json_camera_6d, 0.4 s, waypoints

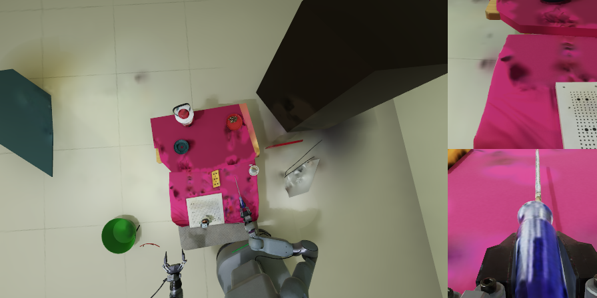R 139 414 1120, -30 -90 32, 95 -31 2, 24. L -316 644 897, -17 -94 31, 99 -17 2, 101. Camera 1154, 0 -6 -100
{"right": {"position": [0.139, 0.414, 1.120], "rotation": [-0.086, -0.313, -0.946, 0.951, -0.310, 0.016], "gripper": 0.024}, "left": {"position": [-0.316, 0.644, 0.897], "rotation": [-0.035, -0.310, -0.950, 0.985, -0.170, 0.019], "gripper": 0.101}}

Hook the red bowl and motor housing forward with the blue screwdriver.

{"right": {"position": [0.138, 0.404, 1.093], "rotation": [-0.079, -0.304, -0.949, 0.952, -0.307, 0.020], "gripper": 0.000}, "left": {"position": [-0.316, 0.644, 0.897], "rotation": [-0.035, -0.310, -0.950, 0.985, -0.170, 0.019], "gripper": 0.101}}
